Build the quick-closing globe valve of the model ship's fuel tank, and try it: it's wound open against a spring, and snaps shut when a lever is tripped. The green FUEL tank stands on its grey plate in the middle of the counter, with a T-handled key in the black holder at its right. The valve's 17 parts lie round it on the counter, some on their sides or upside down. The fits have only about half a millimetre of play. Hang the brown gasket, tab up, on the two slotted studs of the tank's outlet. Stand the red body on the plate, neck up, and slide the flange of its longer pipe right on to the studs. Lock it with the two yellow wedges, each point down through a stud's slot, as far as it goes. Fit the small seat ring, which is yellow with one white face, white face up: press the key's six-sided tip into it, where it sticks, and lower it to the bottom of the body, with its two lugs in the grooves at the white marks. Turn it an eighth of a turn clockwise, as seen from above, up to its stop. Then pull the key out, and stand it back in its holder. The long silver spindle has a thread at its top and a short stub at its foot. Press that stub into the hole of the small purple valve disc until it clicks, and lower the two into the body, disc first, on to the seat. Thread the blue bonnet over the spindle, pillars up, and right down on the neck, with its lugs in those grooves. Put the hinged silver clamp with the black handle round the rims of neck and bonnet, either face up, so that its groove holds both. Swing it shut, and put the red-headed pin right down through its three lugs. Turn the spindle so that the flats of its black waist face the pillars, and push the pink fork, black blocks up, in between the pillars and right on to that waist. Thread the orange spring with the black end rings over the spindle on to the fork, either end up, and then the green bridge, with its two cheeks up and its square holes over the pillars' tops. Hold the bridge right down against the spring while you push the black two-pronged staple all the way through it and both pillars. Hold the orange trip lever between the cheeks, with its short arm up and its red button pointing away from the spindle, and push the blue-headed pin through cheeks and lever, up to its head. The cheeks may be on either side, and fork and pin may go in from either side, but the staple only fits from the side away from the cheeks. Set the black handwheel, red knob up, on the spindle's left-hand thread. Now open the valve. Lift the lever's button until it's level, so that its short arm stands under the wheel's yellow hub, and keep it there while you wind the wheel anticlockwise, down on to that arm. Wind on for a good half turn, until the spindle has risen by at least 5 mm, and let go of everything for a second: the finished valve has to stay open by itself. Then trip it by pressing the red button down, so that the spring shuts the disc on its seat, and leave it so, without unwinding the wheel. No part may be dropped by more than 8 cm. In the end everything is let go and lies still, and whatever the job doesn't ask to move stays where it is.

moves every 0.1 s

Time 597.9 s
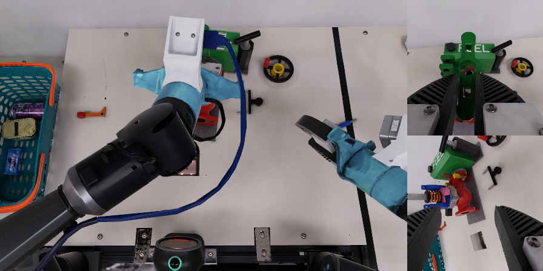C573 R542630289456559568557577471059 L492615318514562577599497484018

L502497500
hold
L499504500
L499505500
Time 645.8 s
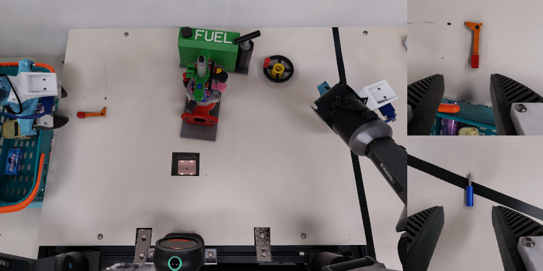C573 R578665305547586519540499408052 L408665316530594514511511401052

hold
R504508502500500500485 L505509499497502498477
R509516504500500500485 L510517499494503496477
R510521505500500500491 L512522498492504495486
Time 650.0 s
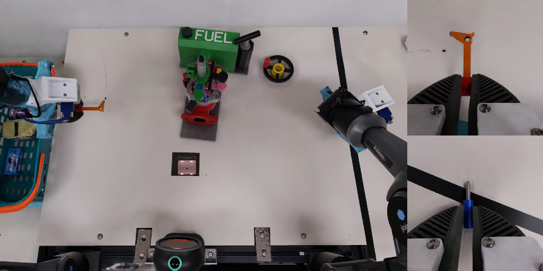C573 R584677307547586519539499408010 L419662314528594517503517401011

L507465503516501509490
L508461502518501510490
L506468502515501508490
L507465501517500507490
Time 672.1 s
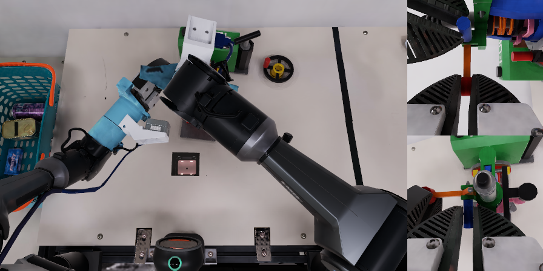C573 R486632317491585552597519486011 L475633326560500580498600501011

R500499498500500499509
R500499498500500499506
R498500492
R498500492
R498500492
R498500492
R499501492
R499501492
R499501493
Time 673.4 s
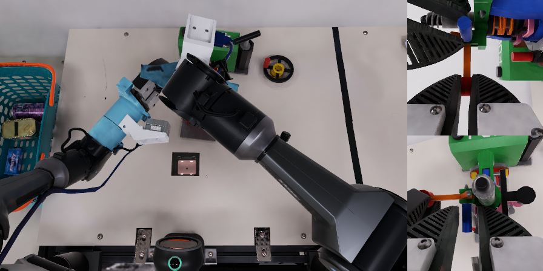C573 R486632318493585552597517485019 L475633326560500580498600501011

hold
hold
hold
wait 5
R501495496501499502500
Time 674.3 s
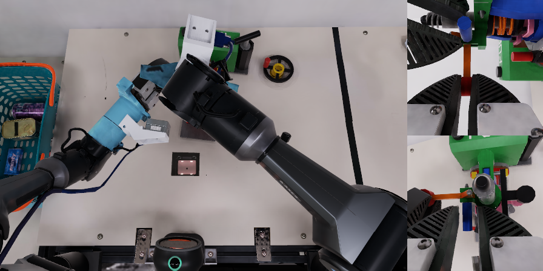C573 R486631317493585552597518485019 L475633326560500580498600501011

R501489493502498503500
R501485491503498503500
R500483490504497504500
R499490493503498503500
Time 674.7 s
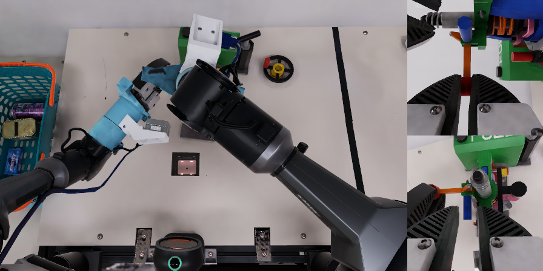C573 R487626314489583554597521487019 L475633326560500580498600501011

R499496498502498501500
R498501501
R499503502
R499503502
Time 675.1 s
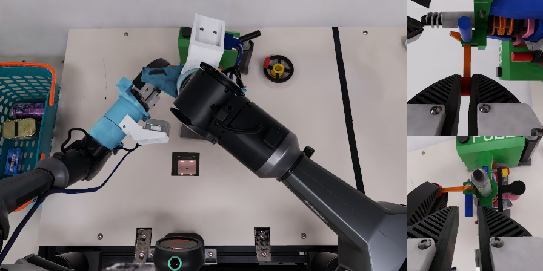C573 R487625313488583555597523488019 L475633326560500580498600501011

R499503502
R499502502
R499501502
hold
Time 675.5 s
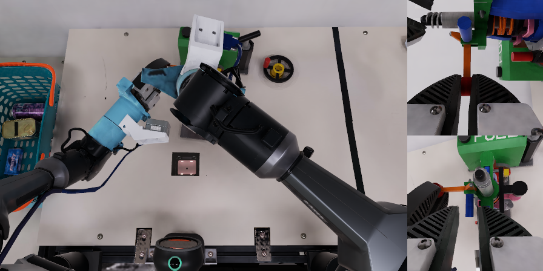C573 R487625314487582555597523489019 L475633326560500580498600501011

R506497499502500500540
R512493497503500500540
R520491495505499500532
R524488495506499501513
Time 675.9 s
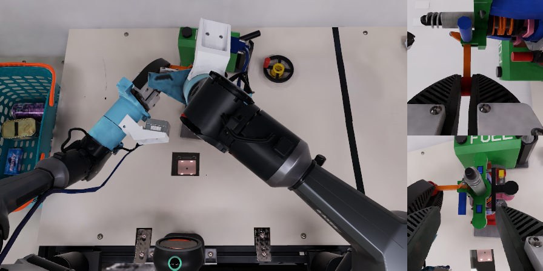C573 R490624312487581557597522491062 L475633326560500580498600501011

R528490494506499501500
R533493495506499500500
R539497493507499499500
R542499491507499498500
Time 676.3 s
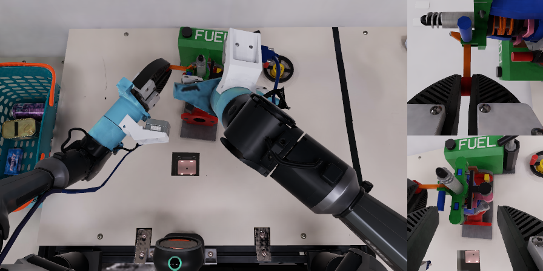C573 R501623309486577562597522495064 L475633326560500580498600501011

R539500491507499498500
R540503493508499497500
R541507495509498497500
R543510496510498496500
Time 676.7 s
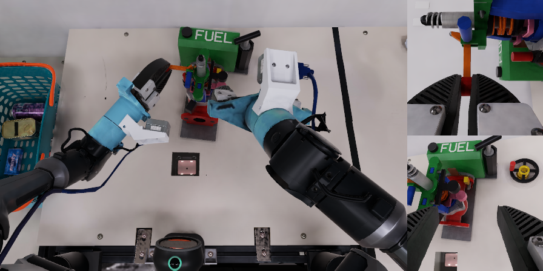C573 R514625305487572568598519499064 L475633326560500580498600501011

R529506499507498498500
R527508505508498497500
R529511510509497495500
R536517512510497493500
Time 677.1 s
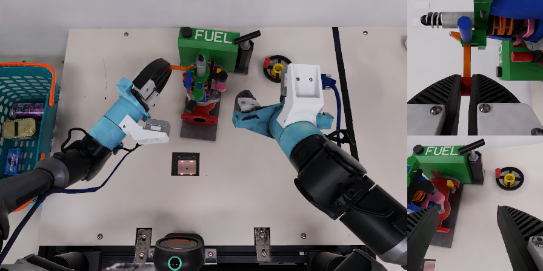C573 R525630306488567573599514504064 L475633326560500580498600501011

R527512509508498495500
R523513513506498495500
R523517518505497495500
R527522521505497494500
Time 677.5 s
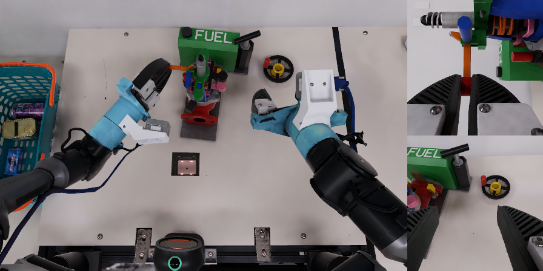C573 R533635310489562578599508508064 L475633326560500580498600501011

R519520516503497494500
R514525517500496495500
R513529520499495497500
R514535523497494497500
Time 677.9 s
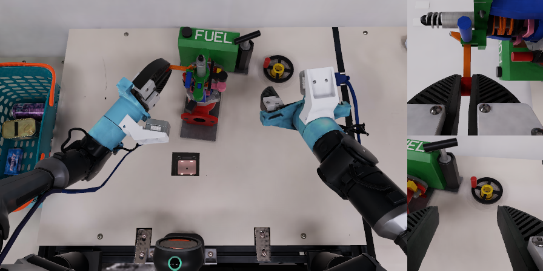C573 R539643316488561578599502513064 L475633326560500580498600501011

R510527516498495497500
R510524519499495498500
R511525525501495499500
R514529530501494498500
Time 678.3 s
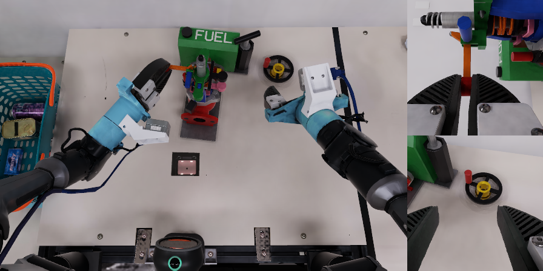C573 R542653322484564575598499521064 L475633326560500580498600501011

R510518524502497499500
R509512525504498500500
R508510526504499501500
R508511526504498501500
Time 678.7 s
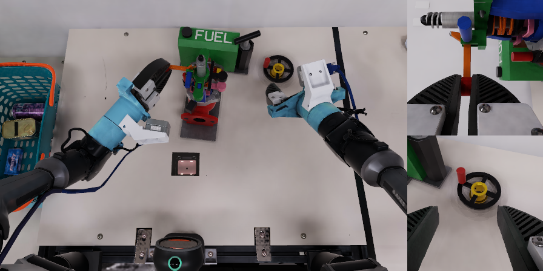C573 R544660328481563575596497526064 L475633326560500580498600501011

R508510523503498501500
R507506519503500502500
R506504517502499501500
R504504515
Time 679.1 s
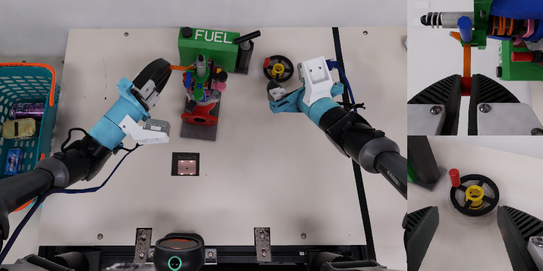C573 R545663333479562576596497529064 L475633326560500580498600501011

R504504514502500501500
R504504512502500502500
R505503512
R505502513501500502500
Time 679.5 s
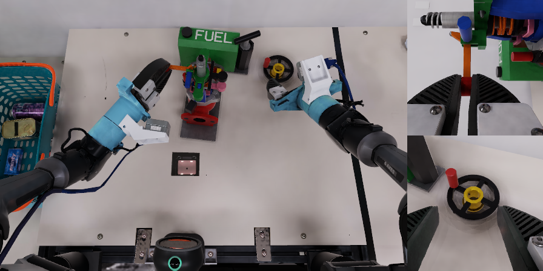C573 R546666335477561576595497531064 L475633326560500580498600501011

R505501511
R504500508
R503499506
R503498506501502502500
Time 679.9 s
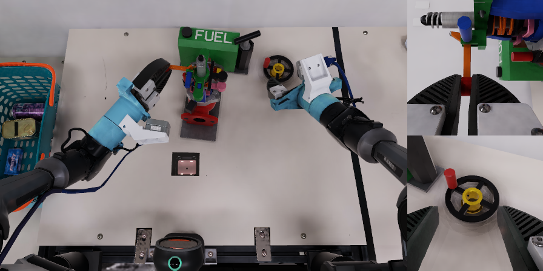C573 R546666336476561575595497532064 L475633326560500580498600501011

R504498506501502502500
R504498506501502502500
R503498505
R502498503
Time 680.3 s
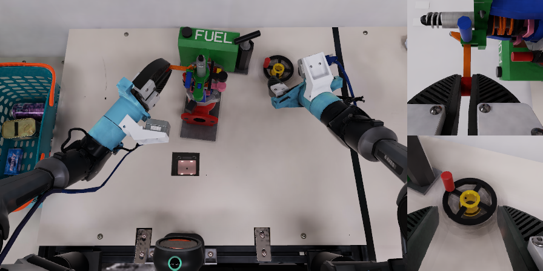C573 R546666337476560576595498532064 L475633326560500580498600501011

R501499502
hold
hold
hold
hold
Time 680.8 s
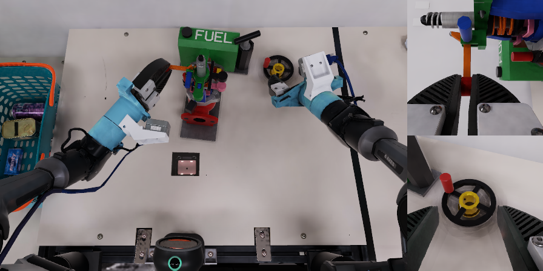C573 R547666337476560576595498531064 L475633326560500580498600501011

R497507508500500500530
R494512515500501500530
R493513516500500500517
R492512515
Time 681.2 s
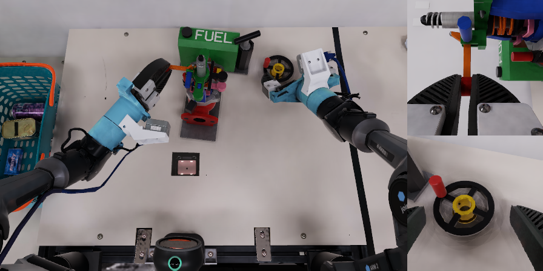C573 R547670342478560577596500528093 L475633326560500580498600501011

R491509512
R491507511
R492506508
R493505507
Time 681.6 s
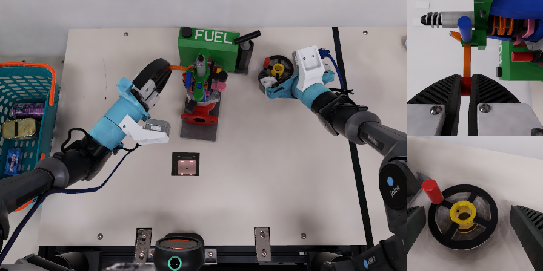C573 R546673345477560577596500528093 L475633326560500580498600501011

R493505506
R493504506
R493504506
R494503504
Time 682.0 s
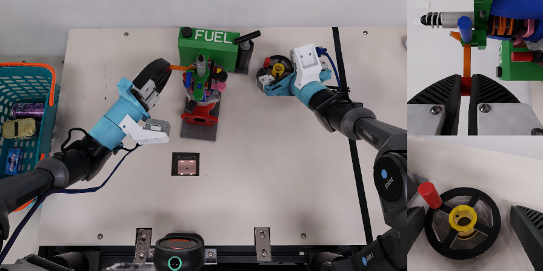C573 R545674348477560577596500528093 L475633326560500580498600501011

R494502502
R495500500
R495500500
R495499500
R495500499
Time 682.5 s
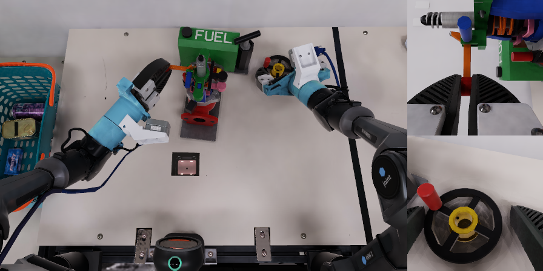C573 R544674348477560577596500529093 L475633326560500580498600501011

R496500499
R498500499
hold
hold
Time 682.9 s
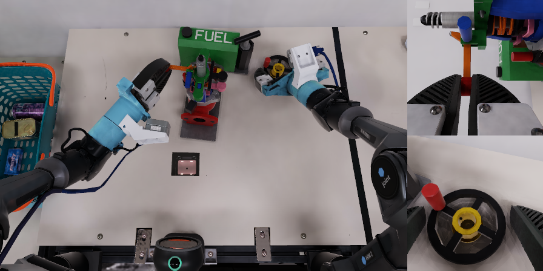C573 R544674348477560576595499530093 L475633326560500580498600501011

R500500500500500500460
R500500500501500500460
R500500500501500500460
R500500499500500500460
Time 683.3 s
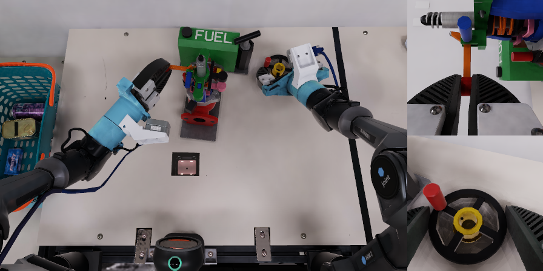C573 R544674348477560577595498530082 L475633326560500580498600501011

R499500499500500500460
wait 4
R501494498
R502488497
R502482495
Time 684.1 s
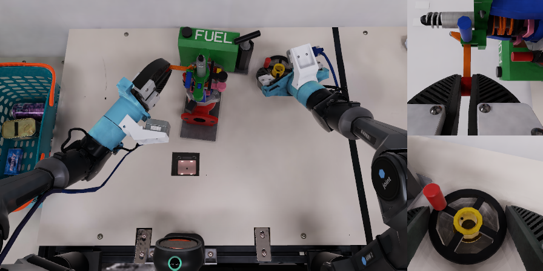C573 R543674347477560576595499530082 L475633326560500580498600501011

R502477495
R502469491
R502465488
R501463485
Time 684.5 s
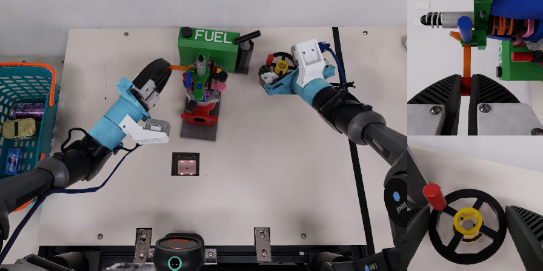C573 R543665344476560577595499531082 L475633326560500580498600501011

R500462485
R494455483503500497490
R488447482505500495490
R483442480509501493490
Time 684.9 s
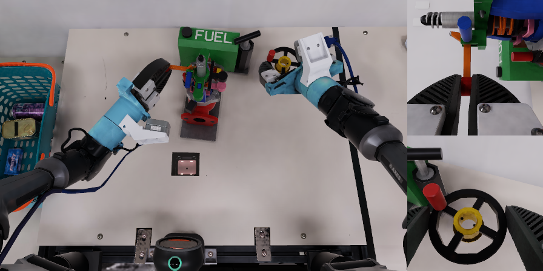C573 R540650339477558578595495532082 L475633326560500580498600501011

R483440479511502494490
R486439476513503494490
R490438474513505496490
R489435475514505498490
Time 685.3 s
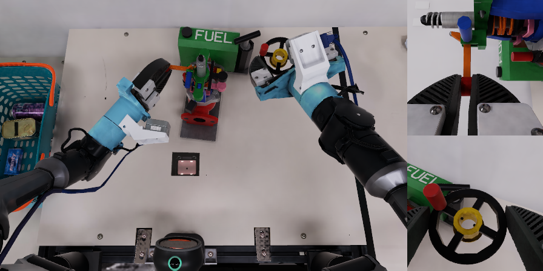C573 R532630331479548585594486531082 L475633326560500580498600501011

R486432476515505499490
R482440481511503499490
R480448485506502500490
R479455490501500501490
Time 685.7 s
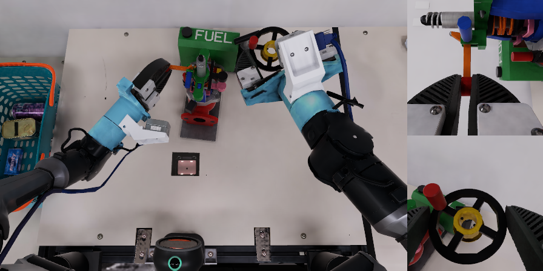C573 R523614324479539590594483529082 L475633326560500580498600501011

R478462491497498502490
R475469493494495502490
R471474494492493502490
R468487498491491501490
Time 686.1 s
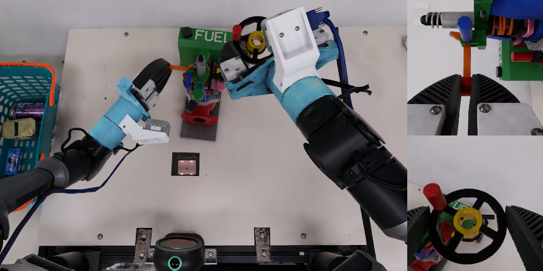C573 R514604322473544585593488536082 L475633326560500580498600501011

R467498502489490500490
R469505505490490499490
R471506505491491499490
R475504504494492499490
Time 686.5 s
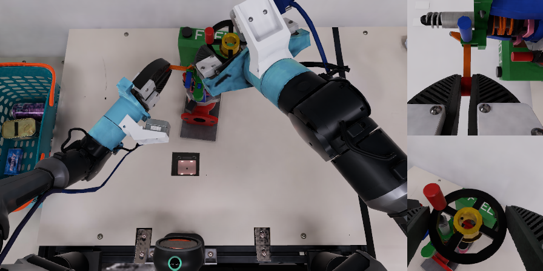C573 R503607323464554576588493547082 L475633326560500580498600501011

R478502504495493500490
R481500503496494501490
R482498503497494501490
R483498502498494501490
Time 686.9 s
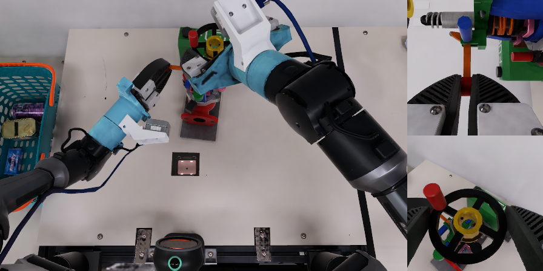C573 R497609323458558570584496554082 L475633326560500580498600501011

R484498502498494501490
R490497502499496501490
R491497502499497501490
R492496502499497501490
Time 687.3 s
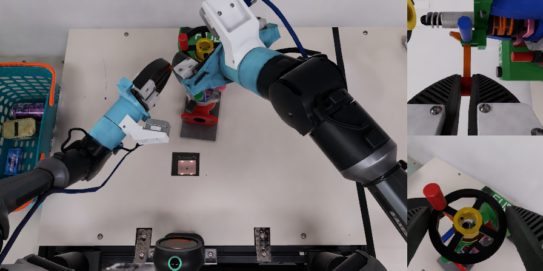C573 R493611323454560566581498559082 L475633326560500580498600501011

R491496502500497501490
R494496502
R496498503
R497499503
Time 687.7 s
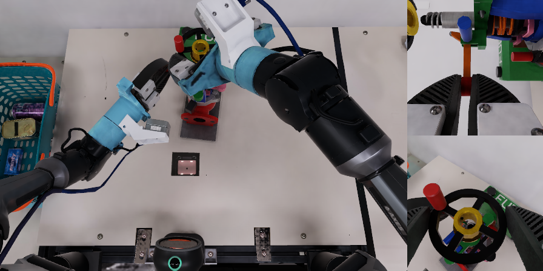C573 R491612323453561564580499560082 L475633326560500580498600501011

R498501503
R499501503
R499501503
R499499502
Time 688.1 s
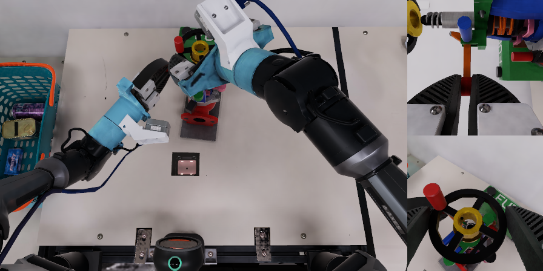C573 R491613323453560564580499560082 L475633326560500580498600501011

R499497502
R499497502
R500497502
R500497502
R500498502
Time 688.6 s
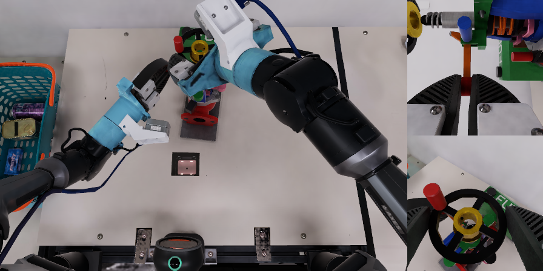C573 R491613323452560564580499560082 L475633326560500580498600501011

R500498502
R500498501
R500498501
R500498501
R500498501
R500498501
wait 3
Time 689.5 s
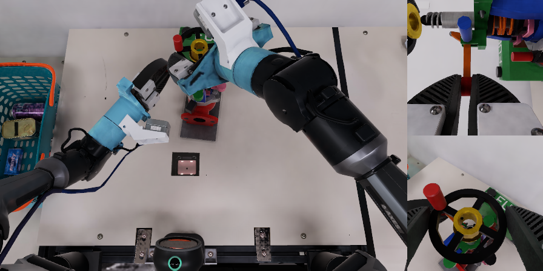C573 R491612324452560565580499560082 L475633326560500580498600501011

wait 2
R501503500499499499490
R502506500
R501506499
R502505500
R503505500
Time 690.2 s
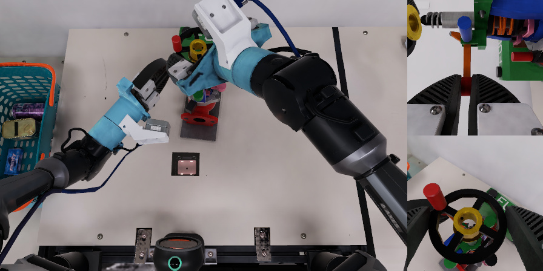C573 R490612323452560564579498561082 L475633326560500580498600501011

R503505500
R503505500
R503505500
R502505500
R502504500
R501503500
